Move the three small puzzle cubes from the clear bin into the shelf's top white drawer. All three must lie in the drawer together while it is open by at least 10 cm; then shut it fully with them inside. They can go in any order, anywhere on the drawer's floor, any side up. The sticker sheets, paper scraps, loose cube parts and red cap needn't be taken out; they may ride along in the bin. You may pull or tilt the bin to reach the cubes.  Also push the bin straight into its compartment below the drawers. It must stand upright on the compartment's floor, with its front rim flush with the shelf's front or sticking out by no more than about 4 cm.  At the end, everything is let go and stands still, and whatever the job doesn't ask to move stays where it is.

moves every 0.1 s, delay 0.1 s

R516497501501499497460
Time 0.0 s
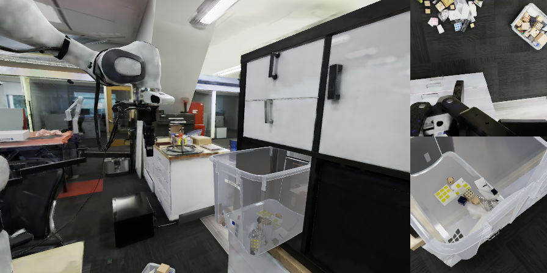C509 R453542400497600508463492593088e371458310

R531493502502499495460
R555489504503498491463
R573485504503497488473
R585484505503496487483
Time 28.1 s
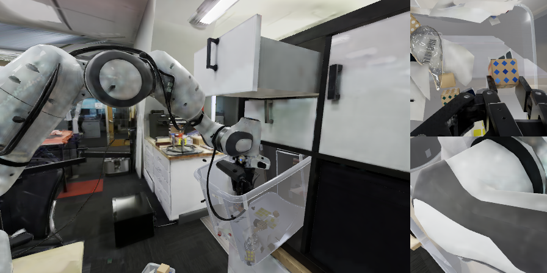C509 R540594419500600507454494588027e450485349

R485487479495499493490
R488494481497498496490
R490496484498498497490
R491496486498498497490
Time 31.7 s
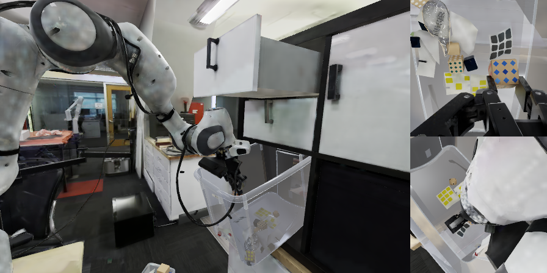C509 R534580417535591523448499585027e429467341

R441417469514500480490
R436411466513502483490
R435408464511503487490
R435408465510504490490
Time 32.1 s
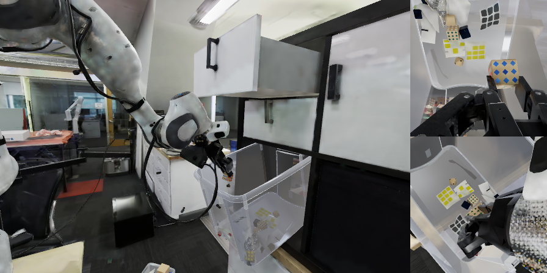C509 R522556413551579534448497585027e408458330

R437408466508503492490
R440411465506503495490
R443412466505503497490
R446412468505503499490
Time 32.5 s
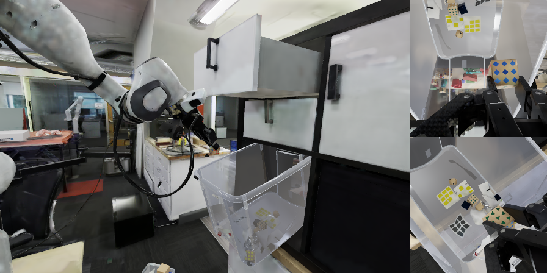C509 R508528407558573537450497586027e383456317

R450412471504502501490
R453412474504501502490
R460410479504501502490
R465409483504500503490
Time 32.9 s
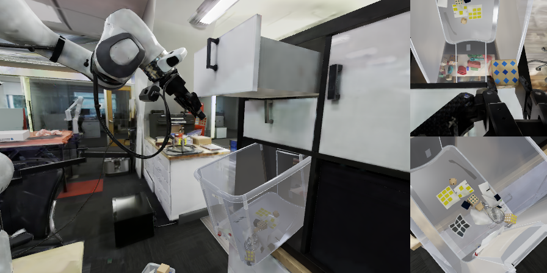C509 R495501399560572535452497588027e365462305

R473408488504500504490
R479408492503499504490
R488407496503499505490
R495407499502499505490
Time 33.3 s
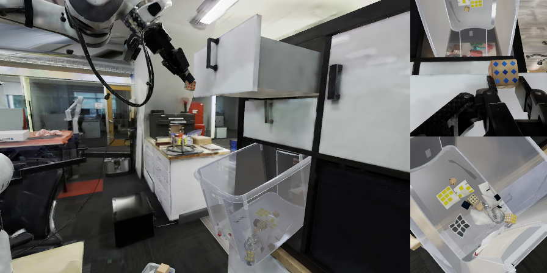C509 R488472395561572534454496589027e360464302

R506412503502498506490
R515416506501498506490
R529426509500498506490
R538434511499497506490
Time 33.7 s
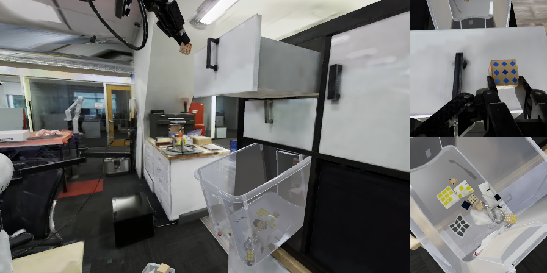C509 R487447393559573534455494589027e368460306

R552447513497497506490
R562457514496496505490
R577476518495496505490
R588491520494495505490
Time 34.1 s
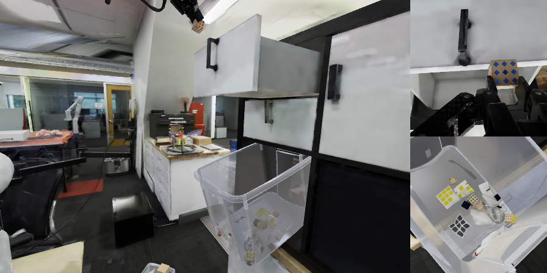C509 R500434395555577532456494590027e386456317

R595511522494495505490
R597525522494495505490
R593537522494495504490
R587544521495494504490
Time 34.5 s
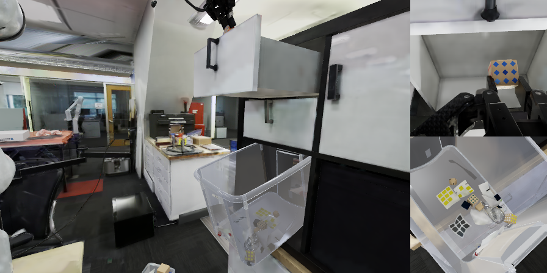C509 R527442399550583527457496590027e410458329

R578548519496494503490
R572551517497494502490
R561548515498494500490
R554545514500494499490
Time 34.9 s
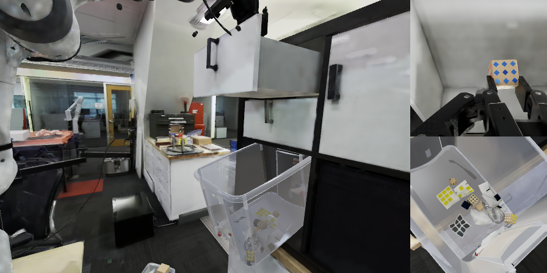C509 R549460402545587522457499590027e428464337

R543537513501495497490
R535532511502495497490
R525524510502495496490
R518520508502495497490
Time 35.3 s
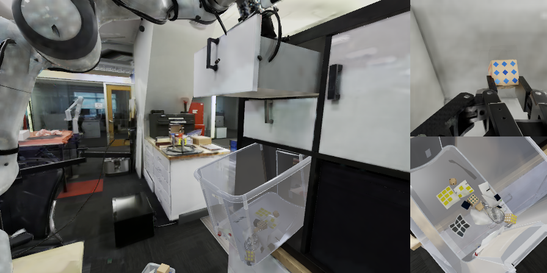C509 R561472404545586521457501590027e435468340

R510511506502495497490
R504505505502495497490
R501500505502495498517
R499499504502495498517
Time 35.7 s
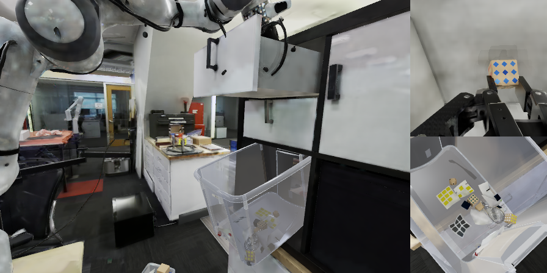C509 R564476404546586522456501590027e435469340

R499498504502495498516
R499498504502495498509
R498499502501496499500
R496499501
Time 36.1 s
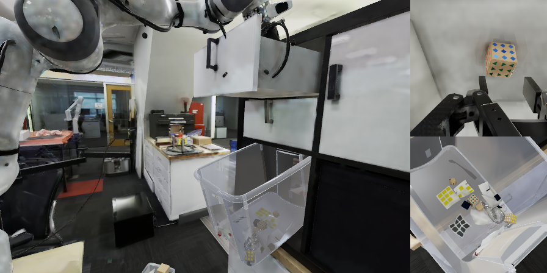C509 R564475405547585524454500589044e435469340

R496499501
R497500502
R498500502
hold
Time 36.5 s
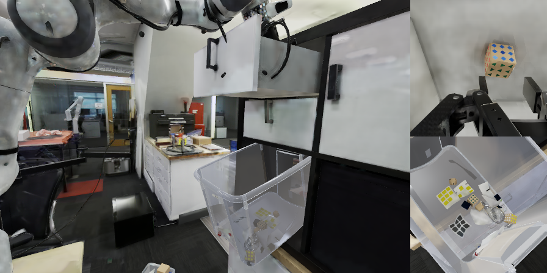C509 R563475405546585525452500588044e434468339

hold
hold
hold
hold
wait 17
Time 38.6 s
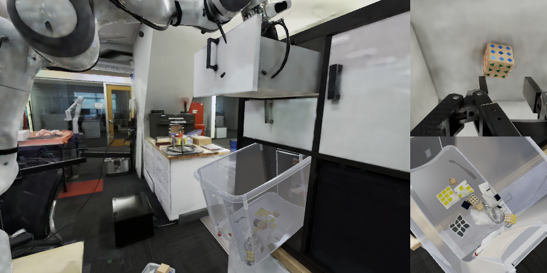C509 R563475405546585525452500588044e434468339

hold
hold
hold
hold
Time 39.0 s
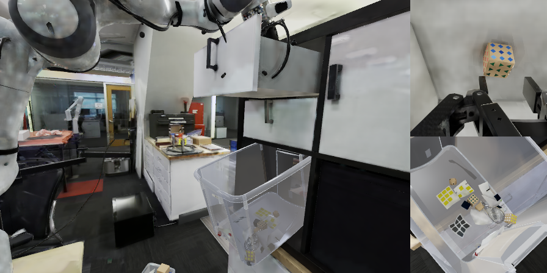C509 R563475405547585525452500588044e434468339

hold
R492488498500502501500
R484476497500504502500
R471462494500507503500
R462453491500509503500
R450445487501512503500
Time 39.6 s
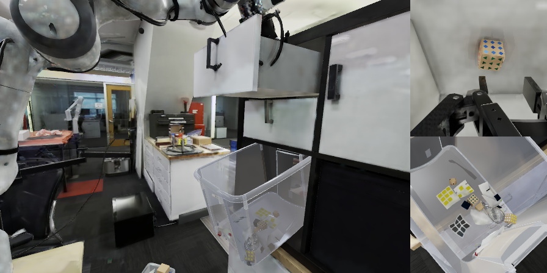C509 R558466405546585524457497590044e433467340

R439440482503515502500
R428440477505518502500
R420443473506519502500
R412453470508521502500
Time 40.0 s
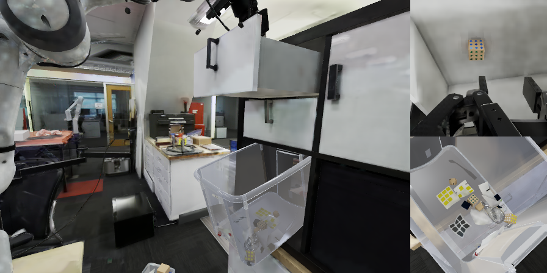C509 R540447402549584523471491595044e425463337

R408463468509523502500
R406484467511524503500
R405500468512525504500
R414523472513524504500
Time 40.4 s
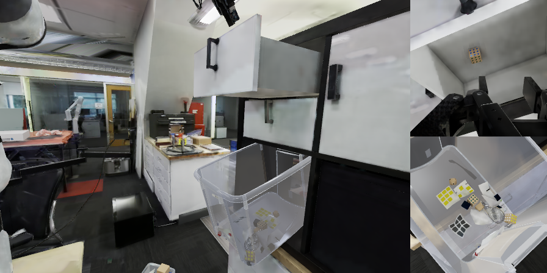C509 R516433395552582522495477597044e406457328

R425538476514523503500
R440557482515522502500
R451569485516521502500
R462583489517521502500
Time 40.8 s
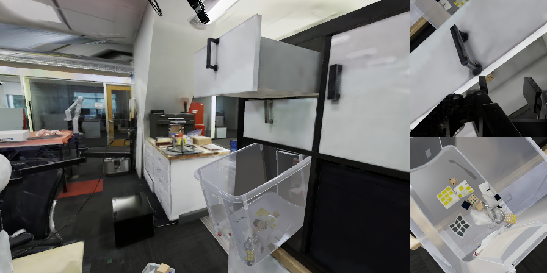C509 R498440392555580524518461590044e385456315

R468591492519520502500
R475600495521520503500
R480606496522521503500
R486611497523522504500
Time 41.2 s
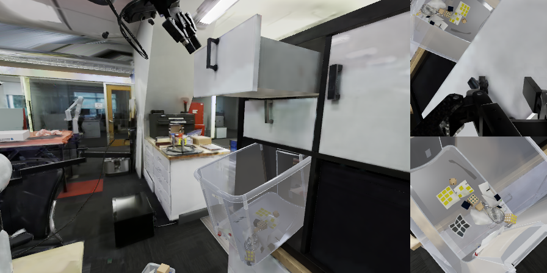C509 R493463394557577529536445576044e369460307

R491613498524522505500
R499612500524522505500
R505609500524522506500
R513605503523522507500
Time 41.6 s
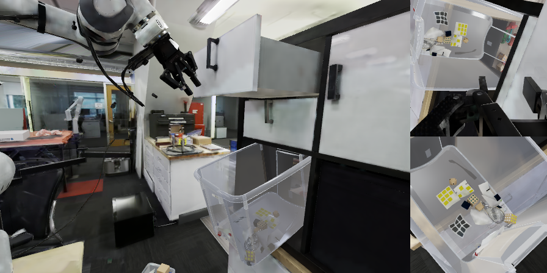C509 R494493398558573535553433551044e362462306

R519602505523522509500
R528598510522522511500
R536595514521523512500
R543590517520523514500
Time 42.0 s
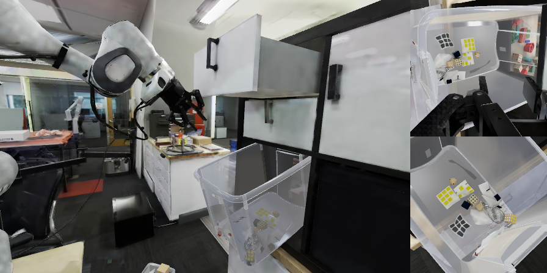C509 R500521402559570540568430522044e369459313

R548586519519523516500
R552582521518524518500
R557578523518524520500
R561577523516525522500
